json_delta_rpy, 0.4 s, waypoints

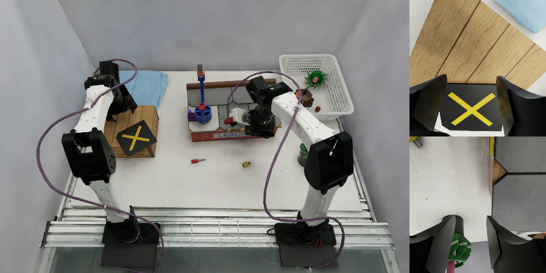R 346 -183 141, 12 8 -99, 99 -3 12, 43. L 423 370 153, 36 24 -90, 56 -83 0, 69. Camera -157 10 958, 51 3 -86, 1 -100 -4

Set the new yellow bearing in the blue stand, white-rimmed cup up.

{"right": {"position": {"x": -70.7, "y": 73.1, "z": -57.5}, "rotation": {"roll": -14.5, "pitch": 3.9, "yaw": 23.3}}, "left": {"position": {"x": 0.1, "y": 0.1, "z": 0.0}, "grip": 0.83}}
